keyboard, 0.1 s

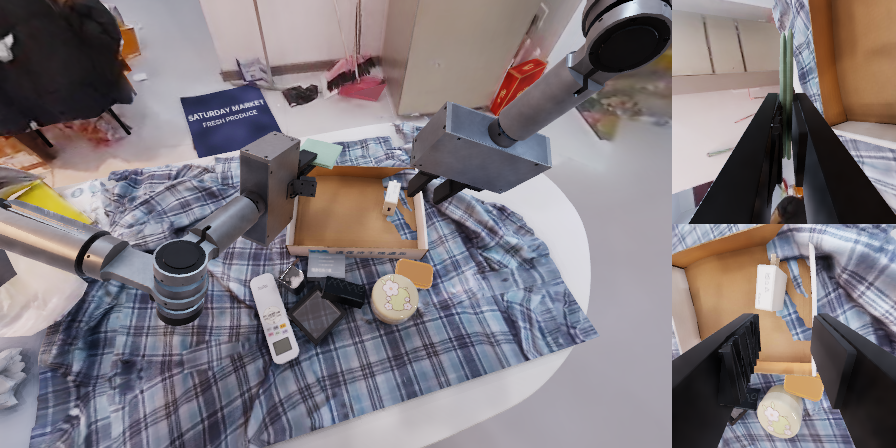R 148 420 309, -27 94 20, 95 29 -11, 36. L -52 426 378, 36 42 83, -16 91 -38, 6. Base. Head 0 60. Camera 537, 0 86 50, 100 0 0

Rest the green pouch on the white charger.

R> d28 r4 s10 k2 q2 j7 L> d13 f2 s5 k1 q1 x4 B 0 0 -0.1
